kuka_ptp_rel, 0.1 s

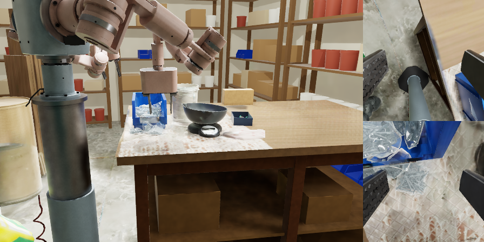R joints -27 89 29 -88 53 106 21, 392 -76 102, 13 11 -99, 77 -64 3, 80. L joints 23 108 58 102 -130 133 9, 421 408 210, 27 -2 -96, 61 -77 19, 82. Camera -337 -1052 387, 63 73 -26, 76 -66 0

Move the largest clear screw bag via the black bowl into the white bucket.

R: PTP_REL {A1 -0.60, A2 -0.50, A3 -1.39, A4 -0.82, A5 0.59, A6 -1.07, A7 0.49}
R: GRIP(80.1)
